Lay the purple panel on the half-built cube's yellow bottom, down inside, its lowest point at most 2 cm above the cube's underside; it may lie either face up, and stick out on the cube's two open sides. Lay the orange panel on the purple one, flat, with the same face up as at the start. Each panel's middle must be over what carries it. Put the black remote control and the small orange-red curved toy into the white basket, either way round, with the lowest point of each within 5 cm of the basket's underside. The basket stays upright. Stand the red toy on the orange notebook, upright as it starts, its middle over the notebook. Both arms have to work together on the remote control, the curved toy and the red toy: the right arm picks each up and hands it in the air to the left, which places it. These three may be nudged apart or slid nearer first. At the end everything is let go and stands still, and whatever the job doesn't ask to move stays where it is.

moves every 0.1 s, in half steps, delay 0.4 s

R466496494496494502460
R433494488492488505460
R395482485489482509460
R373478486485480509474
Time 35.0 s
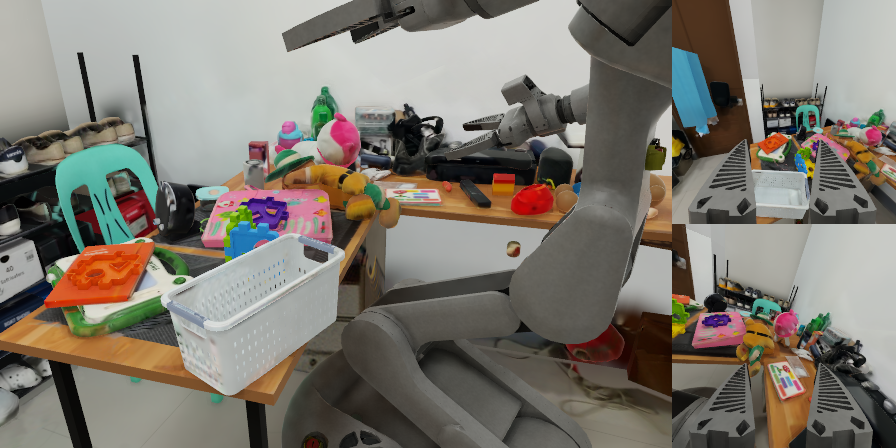C523 R568570544427540556547469583119e705525465 L495503407422534553556500583119e621516335

R363474485485478509483
R361470487489478511500e373614608
R361476487491480509500
R362482489492484505500
R362486491496488502500
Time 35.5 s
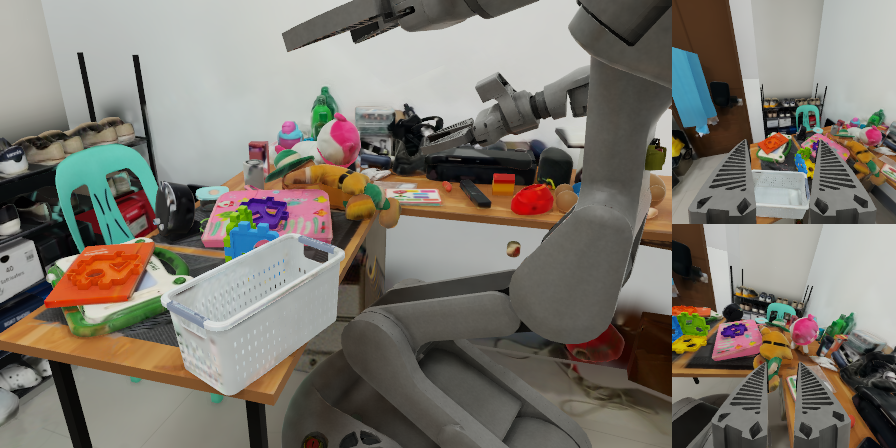C523 R544570538419543539535482592048e689545479 L495503407422534553556500583119e621516335

R362488491498490502500
R364496489502494498500
R366504489504496494500e346510550
R366510491509500491500e343498540
R368514491511502487500
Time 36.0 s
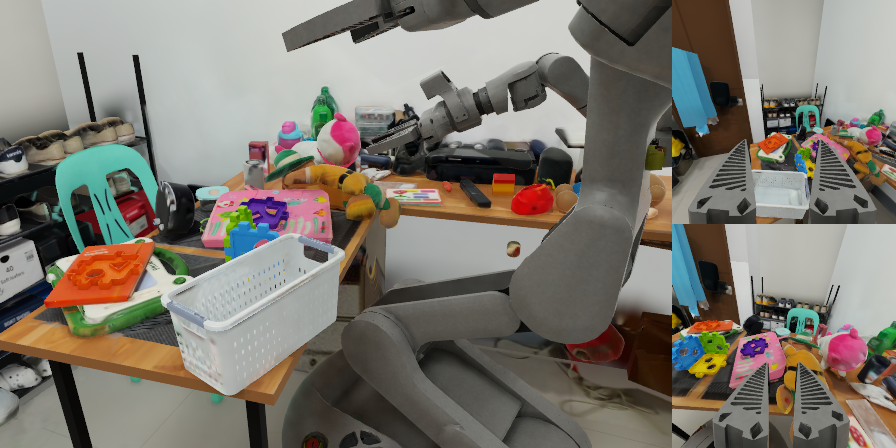C523 R511571532413544524522491597049e655563497 L495503407422534553556500583119e621516335

R369516483509502487500
R367516485511502487500
R383526488509502489500
R398530493509502491500
R430532503e453474517
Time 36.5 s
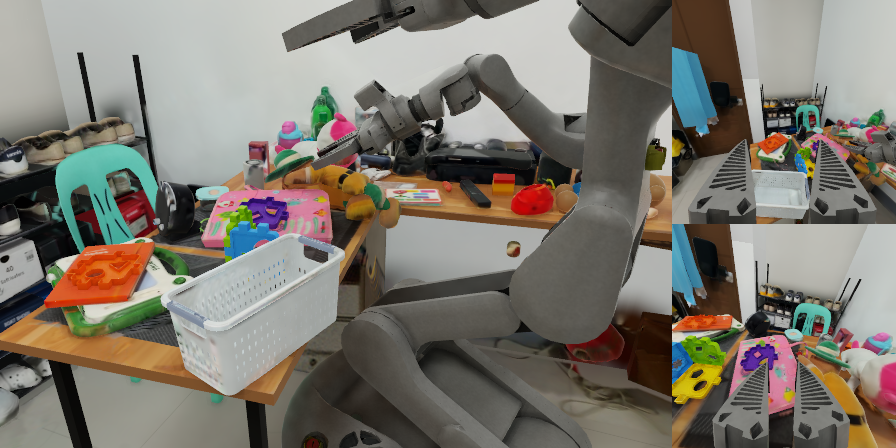C523 R480579527419552526520484597049e621564504 L495503407422534553556500583119e621516335

R455532509e484484527
R481518517
R494504506
R496498498
R498498496
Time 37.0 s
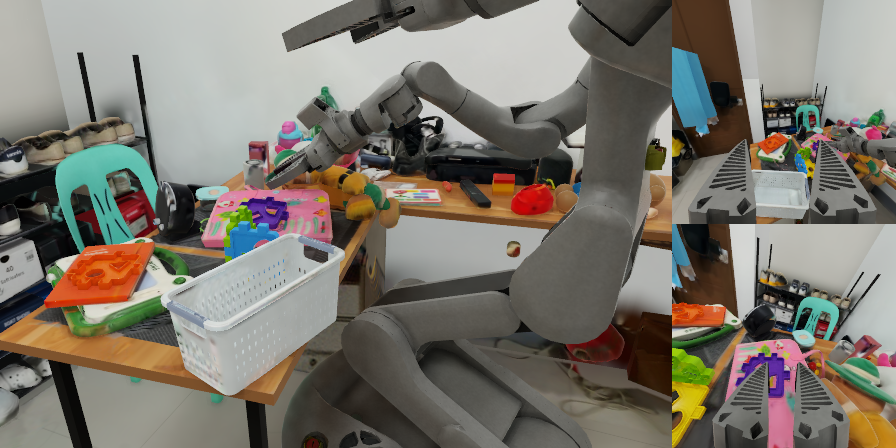C523 R460589526423557529520477595049e601559503 L495503407422534553556500583119e621516335

R498498496
R498498496
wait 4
R482516507498500502472
R467534514498500502472
R462538524502502500487
R464534524
R475522516
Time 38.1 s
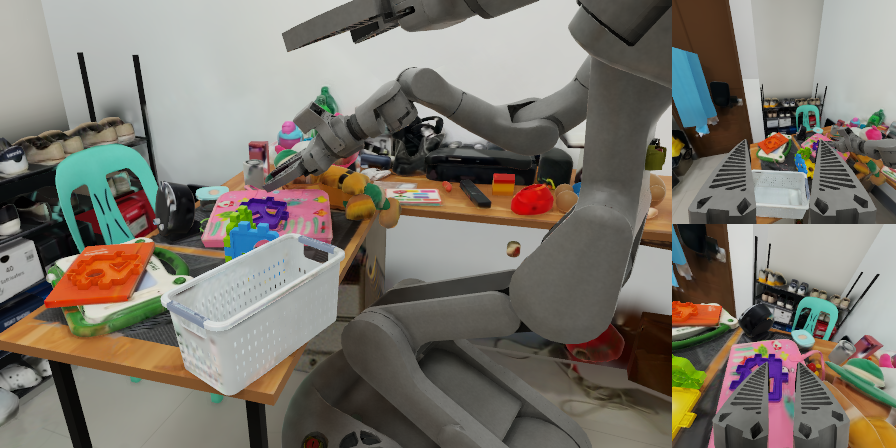C523 R458590526422556528519478596035e600558505 L495503407422534553556500583119e621516335

R485514511
R491512507
R494514506
R496508506
R498502504
